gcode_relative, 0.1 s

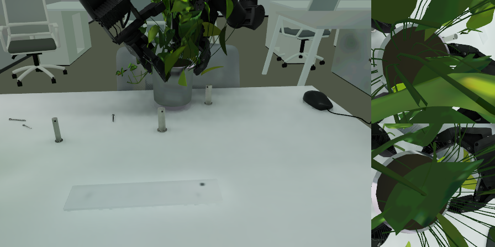R 457 -131 92, -24 49 -84, 90 44 0, 104. L 420 -80 90, 51 -42 -75, -64 -77 -1, 106. Camera 1388 -133 383, -90 7 -43, 8 100 0

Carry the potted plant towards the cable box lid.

T1 G91 G1 X-0.8 Y-0.6 Z-2.2 A-0.3 B0.3 C-0.1 S93.3
T2 G91 G1 X-1.0 Y-0.6 Z-2.5 A0.0 B0.4 C0.1 S94.9
